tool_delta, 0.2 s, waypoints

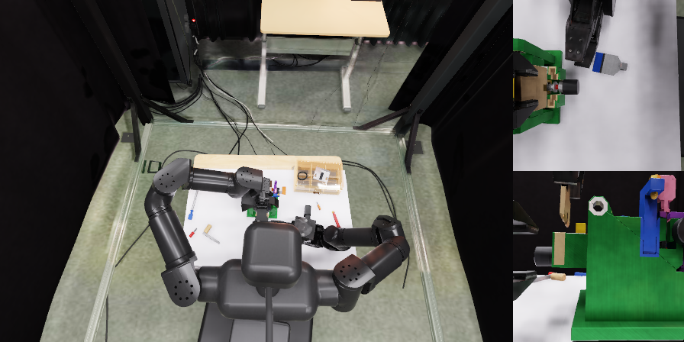R 82 1264 379, -97 0 23, 0 100 1, 35. L 34 1170 420, 3 100 0, -100 3 5, 23. Camera 1337, 1 89 46, 100 -1 0

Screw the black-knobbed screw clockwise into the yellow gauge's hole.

R500500500500500500501 L501497503497499502477
